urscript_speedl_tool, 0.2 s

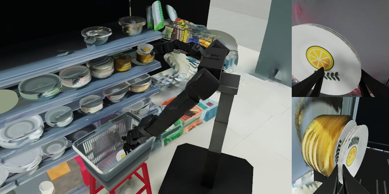R 48 759 1711, -65 47 59, -37 -88 29, 7. L -104 1292 1180, -13 97 -20, 72 23 66, 59. Camera 844, 0 56 83, 100 0 0

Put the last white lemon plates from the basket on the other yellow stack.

speedl(in_tool([0.008, -0.008, 0.014, 0.11, 0.04, -0.02]), a=5) # right
rq_move(255) # right
speedl(in_tool([-0.004, -0.045, 0.003, 0.40, -0.08, -0.05]), a=5) # left
rq_move(103) # left
